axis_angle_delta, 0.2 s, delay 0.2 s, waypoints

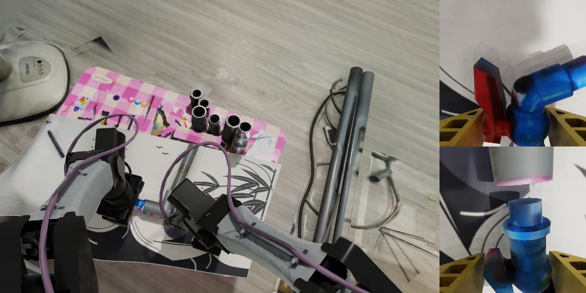R 228 41 27, 17 5 -98, 95 -27 16, 52. L 271 243 23, -2 -1 -100, 97 -22 -2, 48. Camera 63 29 828, 42 1 -91, 4 -100 1

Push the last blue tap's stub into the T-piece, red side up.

right position: 0.4 1.2 -0.2; rotation: 0.20 -0.08 0.98 1.0; gripper: 1.1
left position: 0.1 0.0 0.0; rotation: 0.00 -0.60 -0.80 1.0; gripper: 0.5
